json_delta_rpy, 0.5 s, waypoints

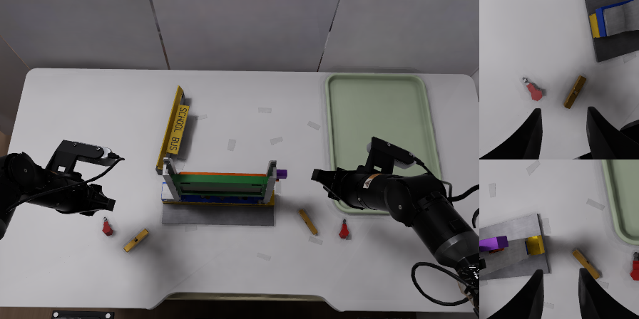R 278 -184 190, 36 27 -89, -19 -92 -35, 24. L 243 277 168, 11 -23 -97, -24 -95 20, 32. Camera 32 2 929, 37 0 -93, 2 -100 1

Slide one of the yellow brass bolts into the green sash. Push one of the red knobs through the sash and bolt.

{"right": {"position": {"x": -19.4, "y": -20.4, "z": -54.0}, "rotation": {"roll": -17.3, "pitch": -7.3, "yaw": 22.9}, "grip": 0.25}, "left": {"position": {"x": -33.8, "y": 23.1, "z": -105.6}, "rotation": {"roll": 6.6, "pitch": 4.5, "yaw": 6.5}}}
